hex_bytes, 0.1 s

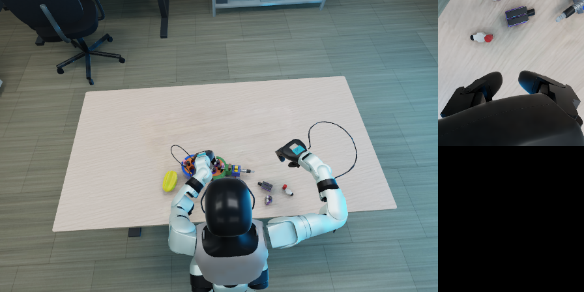R 254 931 424, -1 100 0, -75 0 66, 21, tips -11 68 125, -10 96 123, -47 42 56. L -46 1043 435, 37 85 -36, 9 36 93, 85, tips 18 30 126, 19 130 131, 46 40 54. Camera 1105, -2 88 47, 100 2 0

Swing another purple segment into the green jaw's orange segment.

800800800800800800BCA80080080080080080080080080080080080080080080009D800800800800800800800800800
